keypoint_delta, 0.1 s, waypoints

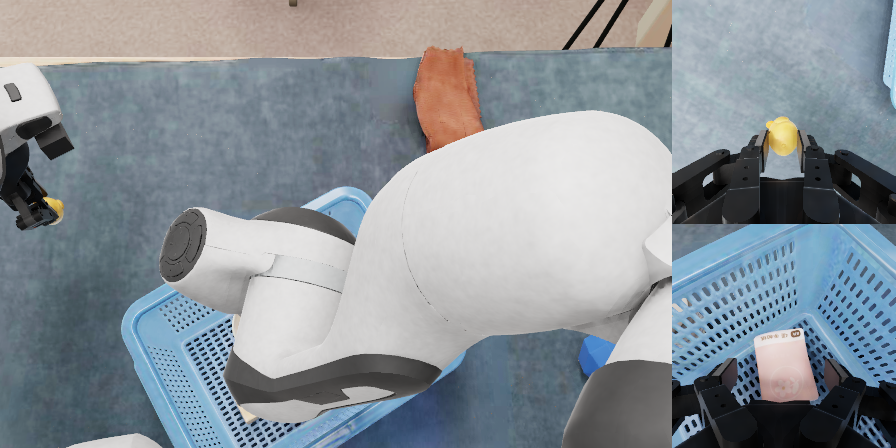R 32 846 180, 52 85 -4, -6 -1 -100, 77. L -343 715 295, 0 100 -1, 52 -1 -85, 25. Camera 891, 0 94 35, 100 0 0

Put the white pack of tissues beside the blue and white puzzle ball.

R506514497498501499495502500 L500500500487501522513500479
